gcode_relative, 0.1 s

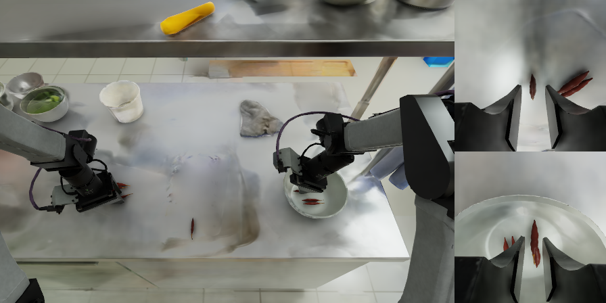R 377 -215 39, 3 45 -89, 100 -2 2, 21. L 323 324 15, -1 0 -100, 88 48 0, 28. Camera 23 -28 700, 58 4 -82, 7 -100 -1

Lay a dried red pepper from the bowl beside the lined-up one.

T1 G91 G1 X-0.6 Y-0.2 Z-3.4 A-0.1 B0.5 C0.3 S21.4
T2 G91 G1 X0.0 Y0.0 Z0.0 A0.0 B0.0 C0.0 S29.2
